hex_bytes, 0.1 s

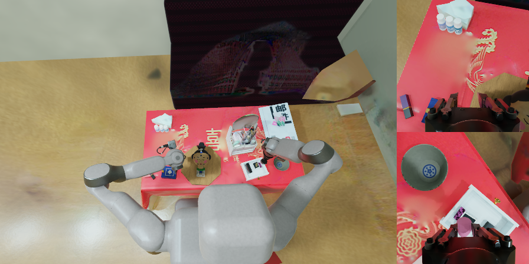R 420 1367 386, 4 100 -2, -54 1 -84, 24. L -167 1258 406, -11 92 37, 96 1 27, 36. Camera 1491, -2 91 41, 100 2 0

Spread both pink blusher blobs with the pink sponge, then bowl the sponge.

8947A082B8178667A1CAB7C176482982682E7BC9B0
